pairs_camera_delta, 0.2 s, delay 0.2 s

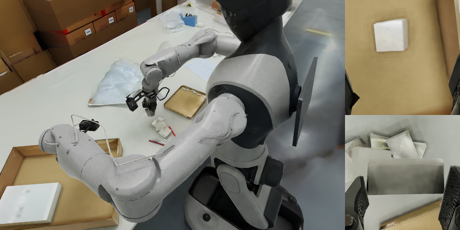R -120 -23 1025, -11 70 71, -45 -67 59, 63. L -316 166 805, 5 35 94, 99 7 -8, 80. Camera 874, 0 -67 -74

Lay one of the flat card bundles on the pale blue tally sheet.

R: position x=+33 y=-52 z=+25 rotation rx=+0.3 ry=+5.1 rz=+6.0 grip=-41 | L: position x=+0 y=+0 z=+0 rotation rx=+0.0 ry=+0.0 rz=+0.1 grip=-1
